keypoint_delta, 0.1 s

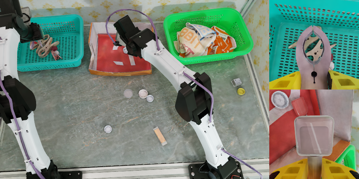R 20 724 532, 14 75 64, 25 -65 71, 15. L -434 704 555, -14 86 50, 96 0 26, 32. Camera 858, -1 92 39, 100 1 0

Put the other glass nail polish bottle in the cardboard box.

R493526512517482522508486510 L514457491493491511503492514
